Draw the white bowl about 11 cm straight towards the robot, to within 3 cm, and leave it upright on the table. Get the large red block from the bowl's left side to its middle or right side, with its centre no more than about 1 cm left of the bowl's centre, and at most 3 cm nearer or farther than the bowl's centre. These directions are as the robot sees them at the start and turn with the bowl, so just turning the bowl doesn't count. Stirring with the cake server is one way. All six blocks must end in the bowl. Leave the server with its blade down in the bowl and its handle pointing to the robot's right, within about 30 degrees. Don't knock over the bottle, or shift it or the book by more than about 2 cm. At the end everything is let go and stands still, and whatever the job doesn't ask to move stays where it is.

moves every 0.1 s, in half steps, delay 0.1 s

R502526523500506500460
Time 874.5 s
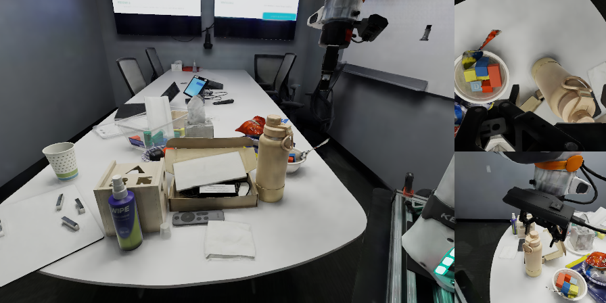C526 R569534407491598483463481409087e645442324

R504554545498510500460
R508586572496516501460
R511608591496520501464
R509620601494520501473
R506624605494520501483
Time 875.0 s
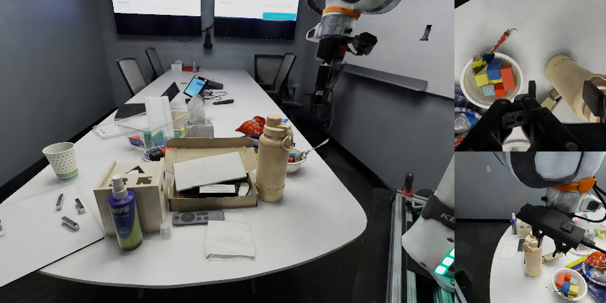C526 R570545416489598483455480413050e639440331

R506620607494520501493
R503616612494520501500
R502616616496520499500
R502616620496518499500
R501620622496518497500
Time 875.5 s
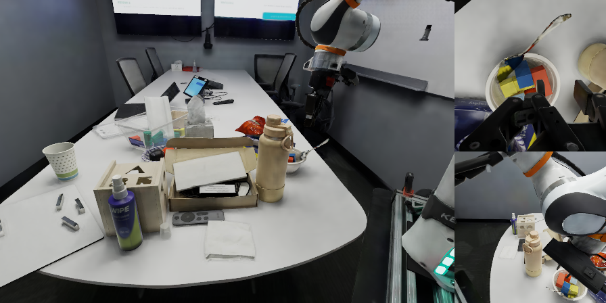C526 R573569433484597481442475422038e617440351

R503622624496518497500
R506616619498516498500
R507608613498514498500
R504578586500508500500
R497550562
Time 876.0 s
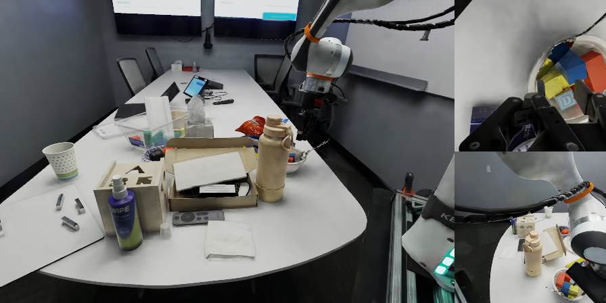C526 R575589450483597481433475431038e597449368

R493522539
R489504527
R489494518
R489492514501500506500
R492494513
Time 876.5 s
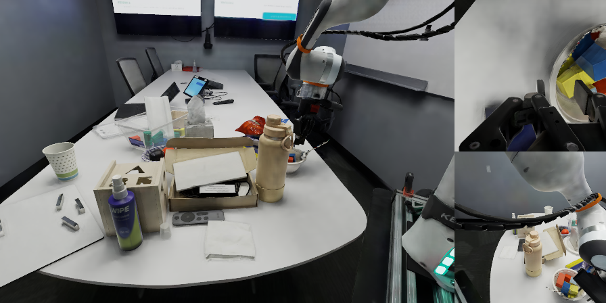C526 R575592454484597481432476431038e592453374

R492494511
R494496509
R495498505
hold
hold
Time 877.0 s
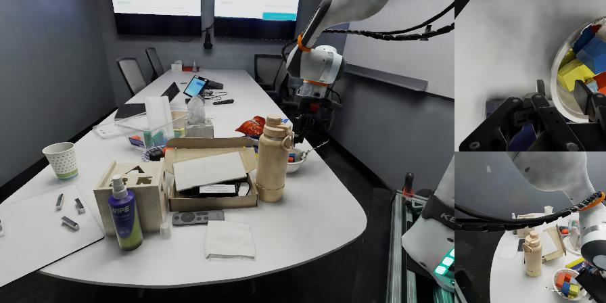C526 R574591455482597482433474431038e593453374

hold
hold
hold
hold
hold
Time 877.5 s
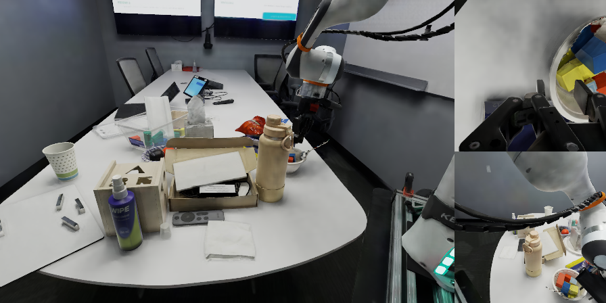C526 R574592455482597481433474431038e592454375

hold
R496518499
R492540499
R489558494
R491572494
R496558501
R499540506
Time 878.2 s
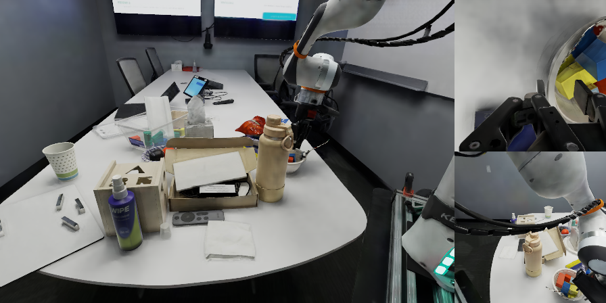C526 R571600452481596479433472431038e590457377

R502518511505500497500
R502504513506500499500
R502500511506500499462
R503498509506500499462
R501500504504500499466
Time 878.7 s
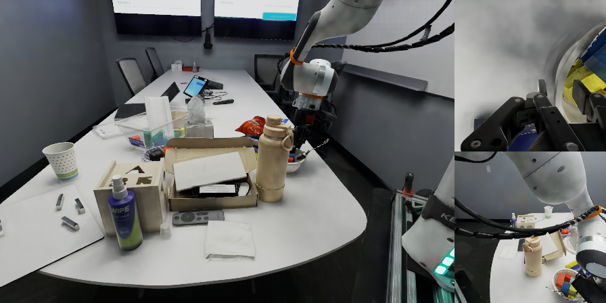C526 R571602454482596480433473431025e588459379

R500500500502500500475
R500500498502500500485
R503500496500500500488
R503500496500500500488
R503500496500500500488
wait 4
R512490488500504500490
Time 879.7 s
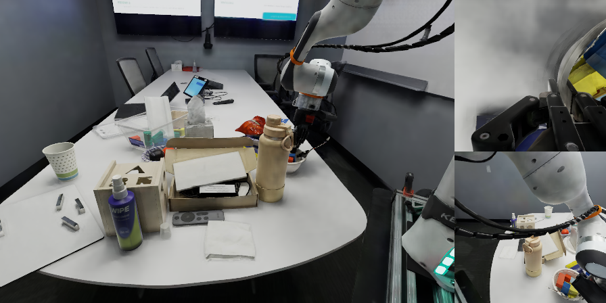C526 R571602454482596481433474431012e588458379

R522482479500506502490
R540480466497510504490
R552480454495512505490
R562482448495514505490
R562484444495514507490
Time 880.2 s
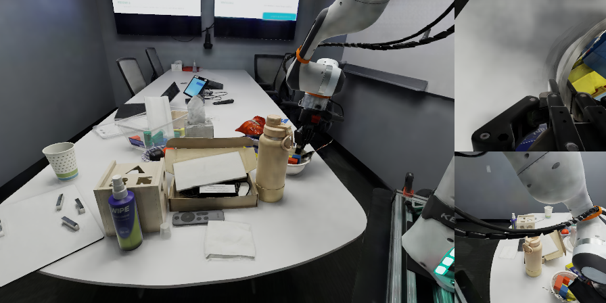C526 R577601450480596481430473434011e592456377

R563486442495514507490
R561488441495514507490
R558490445495514507490
R553490450495514505490
R542492458497510506490
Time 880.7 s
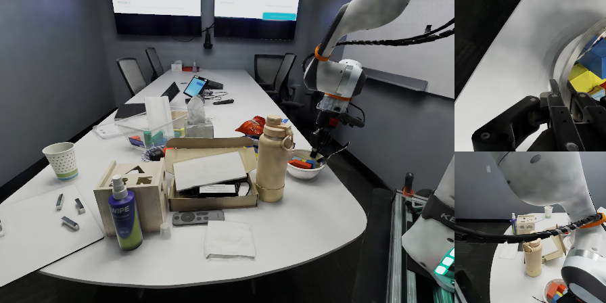C526 R589600440474595480425468442010e599451374

R534494465497508504490
R529496473497506504490
R524496476498506502490
R523498482
R519498485
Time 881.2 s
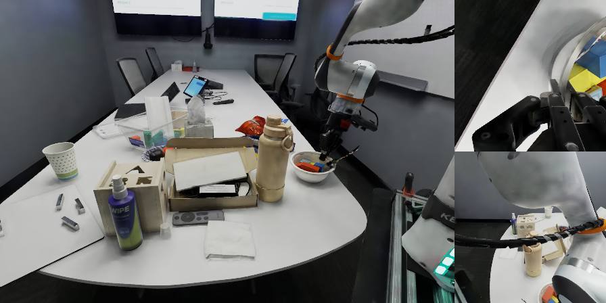C526 R594600436472594480423465446010e602449372

R518502487500502502491
R518506487
R518508487
R518510487
R516508491
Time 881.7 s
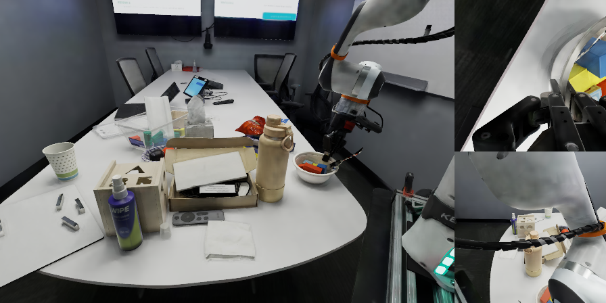C526 R596600434470593481423464447009e604448371

R514508492
R511508494
R511508494
R511508494
R511508496
R511508496
R511508496
R507506497498498498525
R500506500498498498525
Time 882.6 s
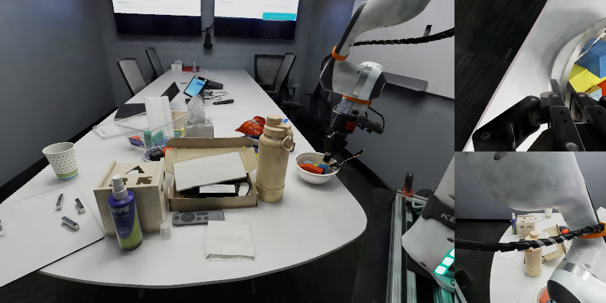C526 R596600433470593481423464447010e604448371

R505470505498498498524
R510432514498500498514
R511392498500498488540
R504360478502500478540
R487354447505500468540
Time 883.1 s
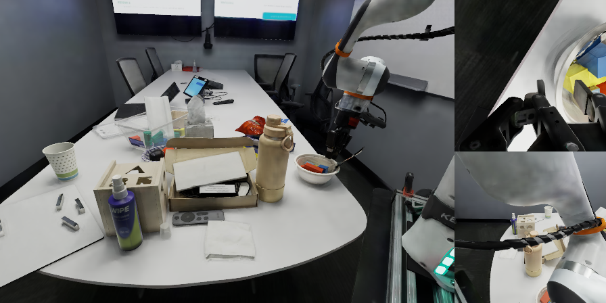C526 R600595434476595481423470444042e608446366

R473362420508500463540
R472380402511500461532
R479396397511500457523
R493412399512500453514
R508424406513502449505
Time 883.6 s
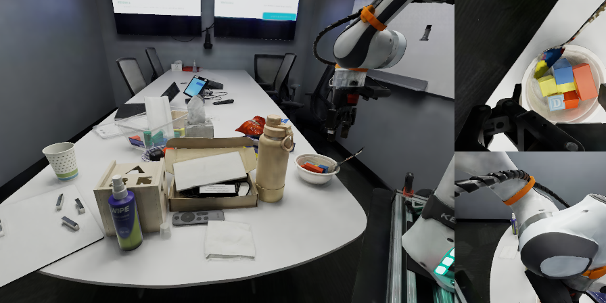C526 R596575422502599486422493438085e626438342

R517446436511504461500
R524456445512504464500
R529464452510506463500
R528466454510506463500
R526470468509506469500
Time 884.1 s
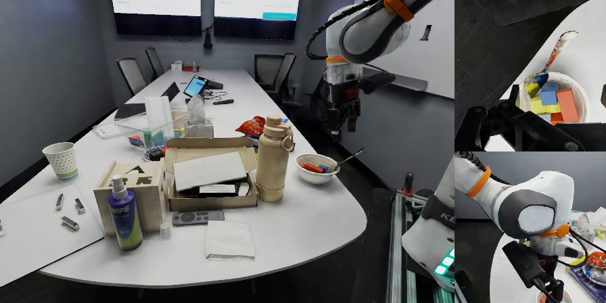C526 R595568407525596492425514436087e633439328

R524470476509506473500
R524472480508506475500
R523472482510506475500
R521474483510504477500
R519474485510504477500
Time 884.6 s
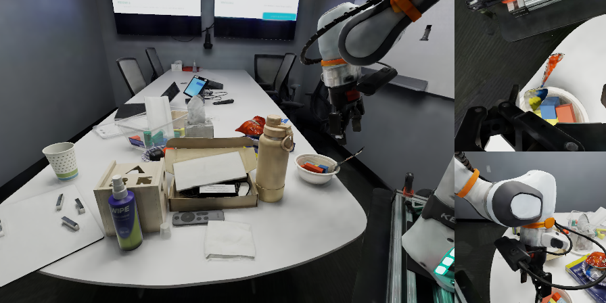C526 R596566402535594494427523435087e633439325

R517474487510504479500
R517472487510504479500
R516474491509506481500
R517474495509506485500
R516476501508506487500
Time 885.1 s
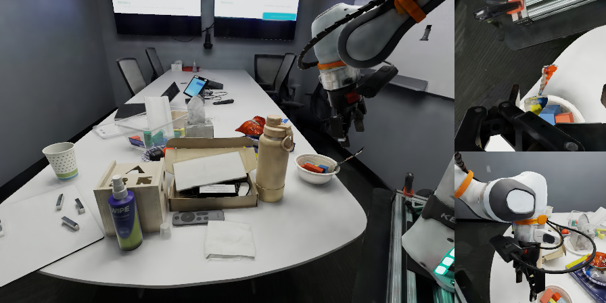C526 R596565398542591496430530435087e633439324

R515476505508506489500
R515478507508506489500
R515478507508506489500
R515478507508506489500
R509480506505506493500
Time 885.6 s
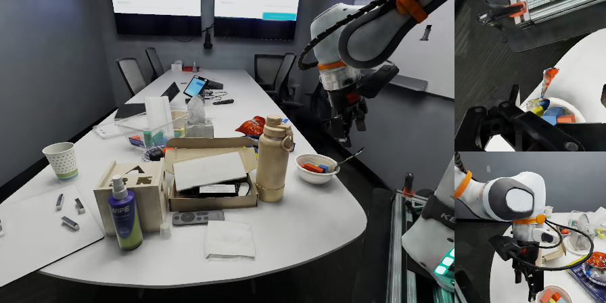C526 R597565398544590497430533436087e633439323

R505484507503504496500
R501490506
R501496506
hold
hold
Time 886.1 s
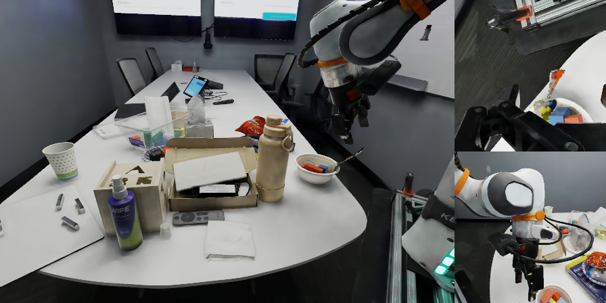C526 R598562399546589498430535438087e634440322

hold
hold
hold
hold
R499512496498504498500
R497524491498510498500
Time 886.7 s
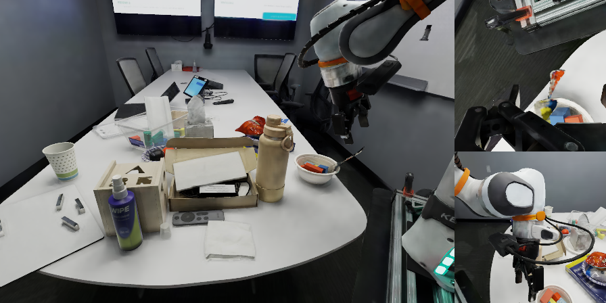C526 R598562399546589498430535438087e634440323

R505538493498510498500
R513548494498508500500
R519558497
R525562498
R523552498
